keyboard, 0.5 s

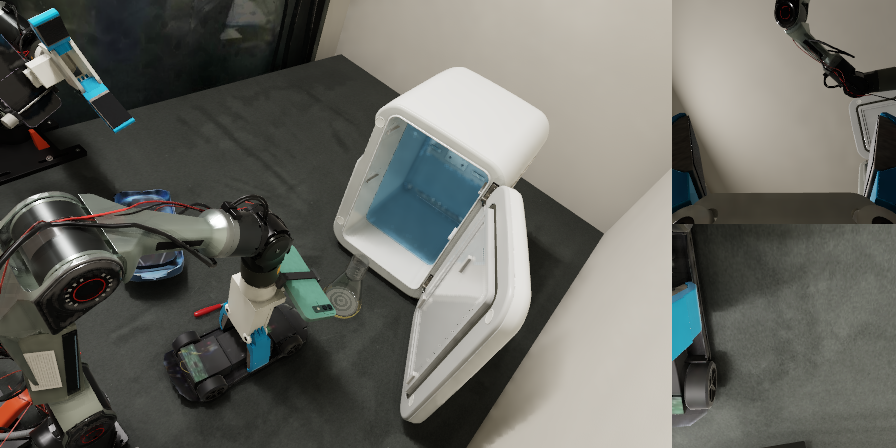R 37 761 424, 0 100 -2, 61 -2 -79, 81. L -254 414 616, 56 -39 -74, 55 84 -3, 156. Camera 786, 19 69 70, 96 -27 0

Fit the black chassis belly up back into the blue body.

R> a1 f1 x63
